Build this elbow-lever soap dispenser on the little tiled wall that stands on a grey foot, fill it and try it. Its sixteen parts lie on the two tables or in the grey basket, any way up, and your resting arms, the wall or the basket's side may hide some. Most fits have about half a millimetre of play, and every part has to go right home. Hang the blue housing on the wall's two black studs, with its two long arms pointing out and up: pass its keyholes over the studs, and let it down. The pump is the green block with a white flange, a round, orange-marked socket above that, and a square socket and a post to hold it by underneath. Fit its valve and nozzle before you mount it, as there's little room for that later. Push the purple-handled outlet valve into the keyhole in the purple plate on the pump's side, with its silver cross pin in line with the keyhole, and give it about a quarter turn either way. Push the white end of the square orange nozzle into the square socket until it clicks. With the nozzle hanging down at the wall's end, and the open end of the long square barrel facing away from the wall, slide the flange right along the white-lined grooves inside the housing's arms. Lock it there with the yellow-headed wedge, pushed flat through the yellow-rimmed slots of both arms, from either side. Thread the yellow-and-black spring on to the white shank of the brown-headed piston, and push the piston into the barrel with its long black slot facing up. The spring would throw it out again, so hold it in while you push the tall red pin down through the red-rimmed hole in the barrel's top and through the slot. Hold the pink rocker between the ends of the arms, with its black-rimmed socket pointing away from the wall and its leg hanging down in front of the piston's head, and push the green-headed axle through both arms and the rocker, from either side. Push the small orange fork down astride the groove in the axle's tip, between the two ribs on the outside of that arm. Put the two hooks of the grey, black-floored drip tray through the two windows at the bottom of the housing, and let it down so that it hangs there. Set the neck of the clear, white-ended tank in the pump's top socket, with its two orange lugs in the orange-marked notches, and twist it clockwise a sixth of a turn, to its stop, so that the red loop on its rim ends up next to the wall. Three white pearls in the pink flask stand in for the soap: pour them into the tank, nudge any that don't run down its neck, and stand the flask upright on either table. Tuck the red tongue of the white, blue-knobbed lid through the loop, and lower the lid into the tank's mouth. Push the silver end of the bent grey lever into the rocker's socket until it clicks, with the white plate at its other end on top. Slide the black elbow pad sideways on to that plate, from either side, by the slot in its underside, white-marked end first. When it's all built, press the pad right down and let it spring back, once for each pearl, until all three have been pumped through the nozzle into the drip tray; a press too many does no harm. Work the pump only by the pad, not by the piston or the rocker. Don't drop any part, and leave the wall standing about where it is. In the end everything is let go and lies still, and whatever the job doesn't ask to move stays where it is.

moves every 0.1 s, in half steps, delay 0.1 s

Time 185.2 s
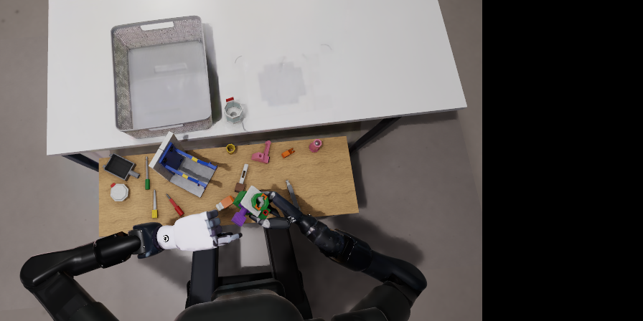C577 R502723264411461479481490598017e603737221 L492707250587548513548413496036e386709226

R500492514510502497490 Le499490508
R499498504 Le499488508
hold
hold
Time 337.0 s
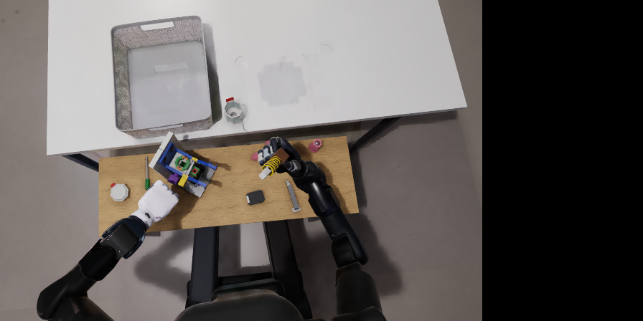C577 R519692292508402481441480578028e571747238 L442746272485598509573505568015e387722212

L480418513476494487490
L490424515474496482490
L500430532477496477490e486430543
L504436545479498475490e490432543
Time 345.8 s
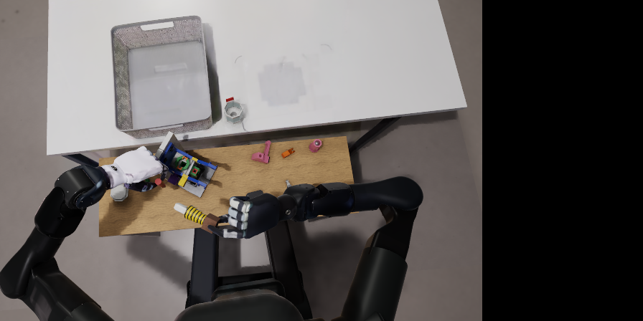C577 R483685254412538472479416450028e590703270 L443721283519596479574500568014e382699228

R513554520531514482490
R515554524533514482490
R516552528533512482490
R516552530531512480490
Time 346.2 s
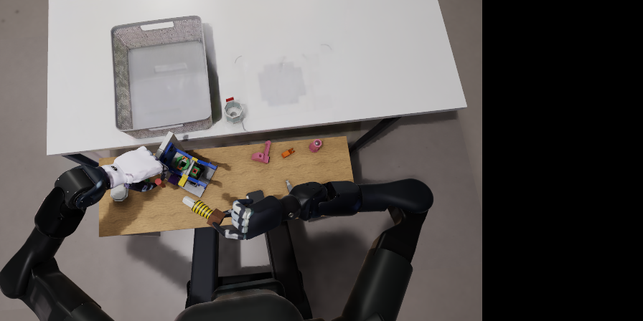C577 R485694257415551488468431436028e594701268 L443721283519596479574500568014e382699228

R519552535531514480490
R519552535533512482490
R521554539533512482490
R521556541533512482490
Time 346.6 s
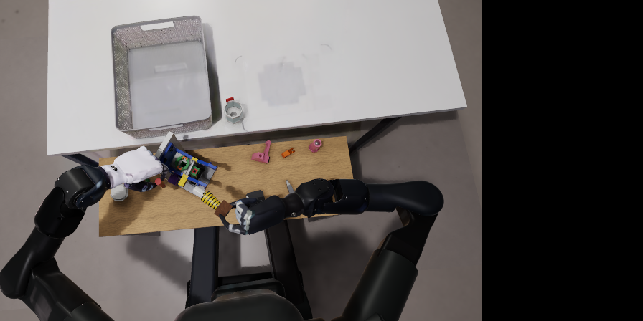C577 R489706264422562510454455423028e598699266 L443721283519596479574500568014e382699228

R520560543531508482490
R520564543531506482490
R514542528520504489490e505510491
R509544521513502490490e501516492
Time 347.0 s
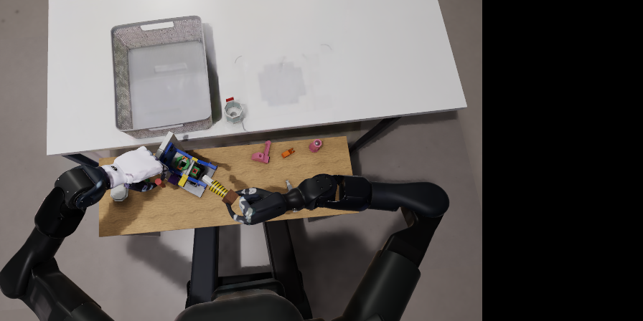C577 R492716272430566528447478418028e600698265 L443721283519596479574500568014e382699228

R509562523518500486490
R509566525516500486490
R502564518513494490490
R498570514512492487490
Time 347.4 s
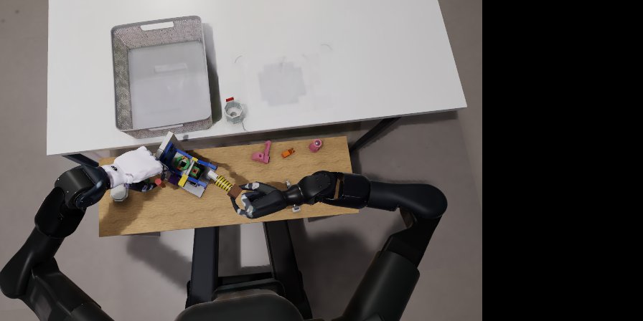C577 R494727276435567535448495415028e599700265 L443721283519596479574500568014e382699228

R496576512512492487490
R493548507507494493490
R494548503505494495490
R496560501507490491490
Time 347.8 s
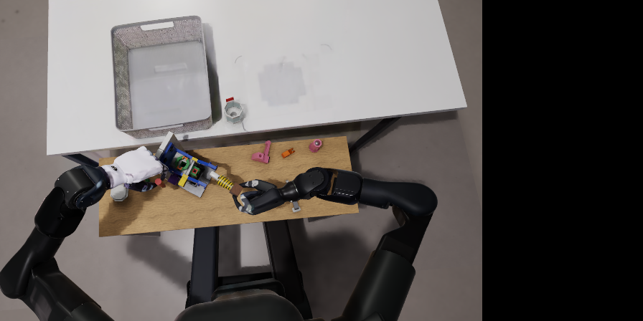C577 R494739279438569538452505412028e596704266 L443721283519596479574500568014e382699228

R496568501506490489490
R494546501505494493490
R488534500503494494490
R488532500503494494490
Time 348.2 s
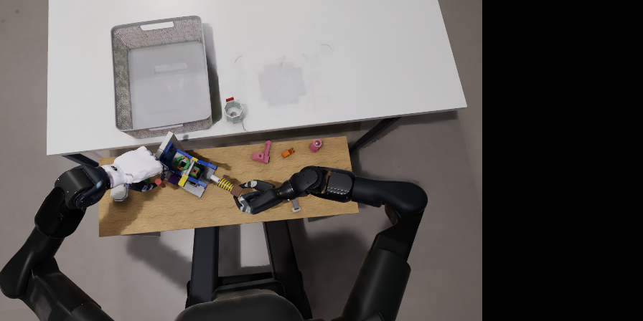C577 R494749279442572537457512410028e593706267 L443721283519596479574500568014e382699228

R486530502503494496490
R488520502502496498490
R483510504
R481502504
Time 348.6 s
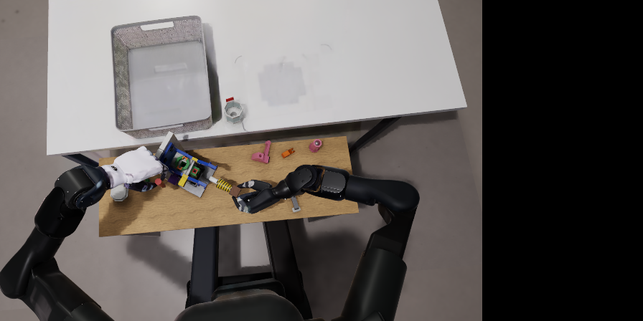C577 R493754280443573537460514410028e589708268 L443721283519596479574500568014e382699228

R481500504
R481500506
R481500506
R483500504
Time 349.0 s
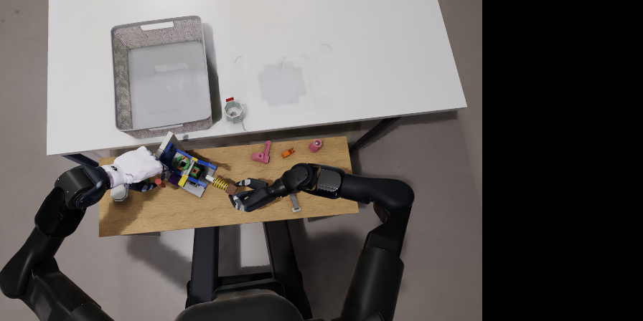C577 R490754281443573537460515410028e587708269 L443721283519596479574500568015e382699228

R490500501
R494500497
R496500497
hold
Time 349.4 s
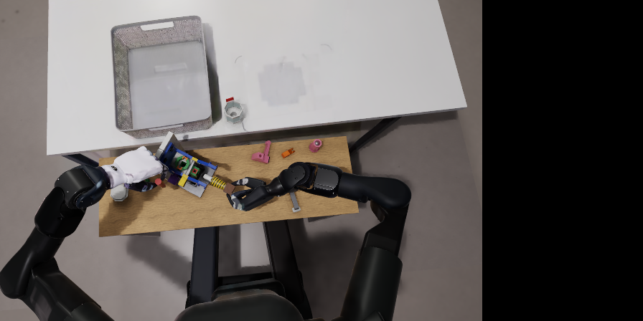C577 R489754282443573537460515409028e586709270 L443721283519596479574500568015e382699228

hold
hold
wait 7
R496502503
R491502507498498500490
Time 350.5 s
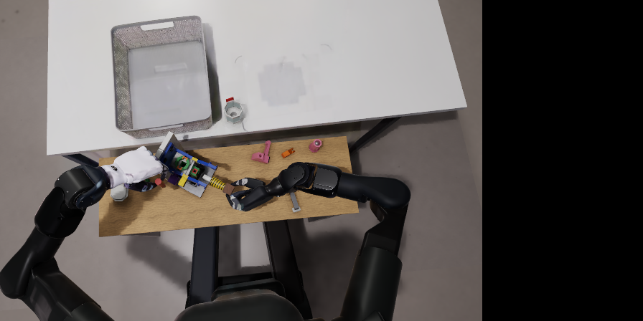C577 R488754282443573537460514409028e585709270 L443721283519596479574500568015e382699228

R487500510
R489498509
R487498504
R487498506
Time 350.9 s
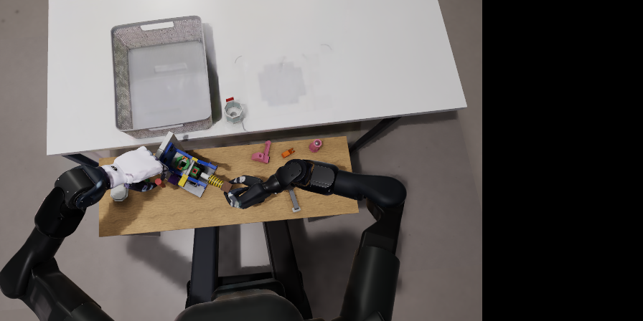C577 R487755283443574536461514409028e583709271 L443721283519596479574500568015e382699228

R487500504
R492498501
hold
hold
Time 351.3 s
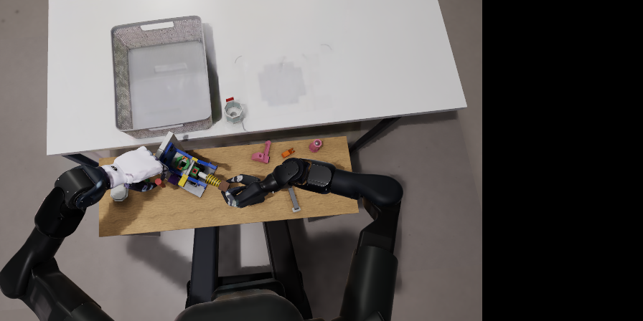C577 R485755284442574536461514409028e581709271 L443721283519596479574500568015e382699228

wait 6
R498500502496500499490
R496498503
R495498505
R496496503
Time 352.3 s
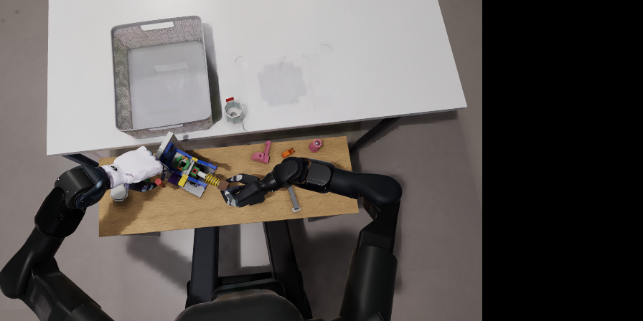C577 R484754284442574535461513409028e581709272 L443721283519596479574500568015e382699228

R496498499
R496500497
R497502496
R499504494
